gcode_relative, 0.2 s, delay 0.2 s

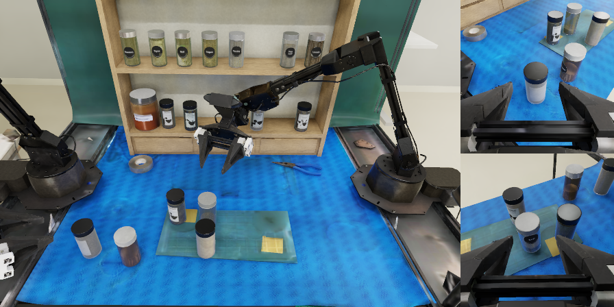R -41 37 137, -84 34 -41, 39 92 -4, 53. L -240 364 130, 62 -70 -34, -75 -67 1, 53. Camera -621 5 603, 81 -1 -59, 0 -100 2

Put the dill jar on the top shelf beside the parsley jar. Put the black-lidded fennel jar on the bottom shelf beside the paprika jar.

T1 G91 G1 X-1.2 Y-2.7 Z-4.1 A1.1 B0.9 C4.6 S53.5
T2 G91 G1 X0.0 Y0.0 Z0.0 A0.0 B0.0 C0.0 S54.1
